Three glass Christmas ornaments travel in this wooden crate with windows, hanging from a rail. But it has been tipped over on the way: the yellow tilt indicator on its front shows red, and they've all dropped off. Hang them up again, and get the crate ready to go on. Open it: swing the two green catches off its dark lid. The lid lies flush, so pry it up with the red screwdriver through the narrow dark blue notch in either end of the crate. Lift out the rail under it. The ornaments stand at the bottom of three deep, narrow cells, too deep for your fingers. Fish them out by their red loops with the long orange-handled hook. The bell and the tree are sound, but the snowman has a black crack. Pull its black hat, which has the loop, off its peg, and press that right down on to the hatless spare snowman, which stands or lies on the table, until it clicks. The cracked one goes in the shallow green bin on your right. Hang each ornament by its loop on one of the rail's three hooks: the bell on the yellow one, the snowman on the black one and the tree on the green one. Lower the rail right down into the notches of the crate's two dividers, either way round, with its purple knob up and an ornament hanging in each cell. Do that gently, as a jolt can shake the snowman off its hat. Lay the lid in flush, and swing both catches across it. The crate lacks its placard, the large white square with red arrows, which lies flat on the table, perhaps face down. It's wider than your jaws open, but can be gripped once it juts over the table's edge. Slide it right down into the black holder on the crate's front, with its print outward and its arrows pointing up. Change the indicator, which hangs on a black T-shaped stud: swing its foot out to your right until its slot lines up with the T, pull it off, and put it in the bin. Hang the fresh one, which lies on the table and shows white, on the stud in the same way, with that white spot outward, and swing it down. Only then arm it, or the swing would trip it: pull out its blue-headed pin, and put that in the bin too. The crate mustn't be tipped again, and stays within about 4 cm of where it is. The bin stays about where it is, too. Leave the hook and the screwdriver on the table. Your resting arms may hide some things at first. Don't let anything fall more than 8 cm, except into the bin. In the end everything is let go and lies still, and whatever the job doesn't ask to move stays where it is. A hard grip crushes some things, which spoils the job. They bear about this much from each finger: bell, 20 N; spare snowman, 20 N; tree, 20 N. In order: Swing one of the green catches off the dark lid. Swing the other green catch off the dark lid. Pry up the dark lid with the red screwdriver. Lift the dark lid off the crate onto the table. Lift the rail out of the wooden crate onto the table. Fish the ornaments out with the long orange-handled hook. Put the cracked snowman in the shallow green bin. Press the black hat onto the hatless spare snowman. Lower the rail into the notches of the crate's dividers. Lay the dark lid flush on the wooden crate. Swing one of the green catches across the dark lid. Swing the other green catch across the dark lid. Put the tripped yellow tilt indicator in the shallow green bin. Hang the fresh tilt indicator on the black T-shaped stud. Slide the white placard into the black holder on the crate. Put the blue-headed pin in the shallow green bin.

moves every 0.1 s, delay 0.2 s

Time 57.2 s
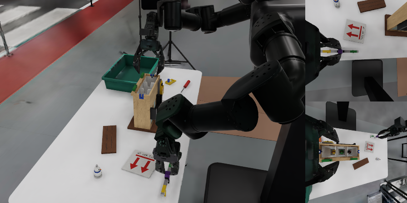C532 R493652545491591461403500524079e567605608 L512694439505597523597501477018e565579385

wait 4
L501500501500500499514
L500500500500500499514
L499500500500500500512
L500500500500500500506
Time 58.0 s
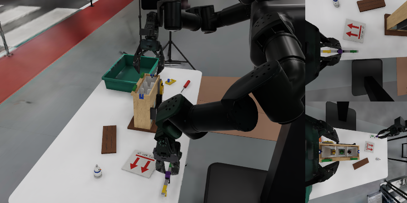C532 R493652545491591461403500524079e567605608 L512694440505597524597500476028e565579385

hold
hold
hold
hold
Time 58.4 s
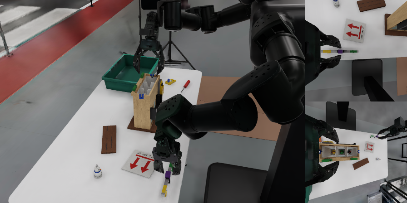C532 R493652545491591461403500524079e569606609 L512694440505597524597500476032e566578385

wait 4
R505501505499502502500 L499495499
R510501510499504503500 L499490497
R523503523498510505500 L497481495
R531502531497513508500 L497476494
R540508536495518509492 L496479495
R544512537494522510492 L496485496
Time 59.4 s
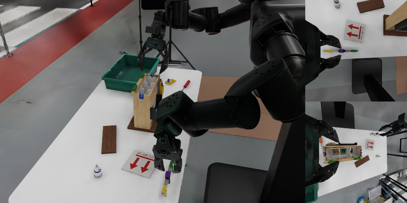C532 R501652555473588461409490540079e584613615 L512687438506597523597500476032e568576385

R547522532493525509488 L498492498
R546528527491528508491 L498496499
R543536517490530505489
R540541511489531503492
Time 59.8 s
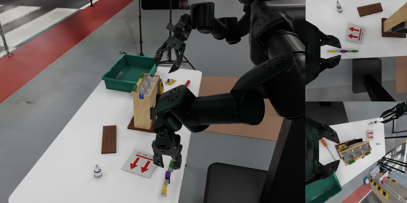C532 R513656567448579467428481567068e610627613 L512685437506597523597500476032e569574384

R539545503488531500490
R537546502489532499493
R536546501490531497490
R537547503490531496493
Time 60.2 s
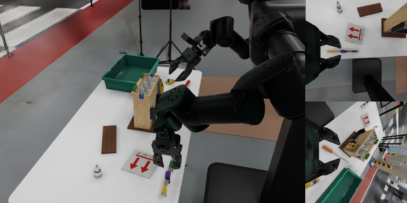C532 R525671572432572486467488594057e639640586 L512685437506597524597500476032e569574384

R535542507492529495492
R535539509493527494494
R525526507496519495495
R519518508499511496500
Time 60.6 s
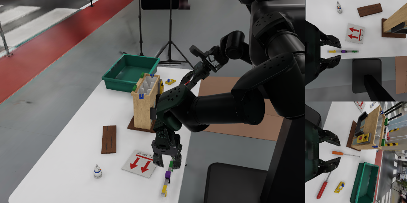C532 R536687575433574506508499600048e654639557 L511684437506597524597500476032e569574384

R508508504499505499500
R505504502
R503501501
R502501500
